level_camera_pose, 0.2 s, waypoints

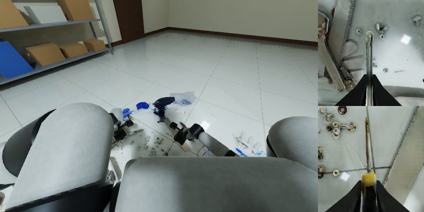R 126 689 339, -34 92 19, 64 8 77, 19. L -256 653 328, 4 100 3, 69 -1 -73, 8. Base. Camera 759, 0 71 70, 100 0 0
R531672335466592519564508577019 L436663332504600503569499427008 B500500500

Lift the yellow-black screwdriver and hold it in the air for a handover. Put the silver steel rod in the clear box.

R531671335461590518564513576000 L435659333505600505570500429000 B500500499
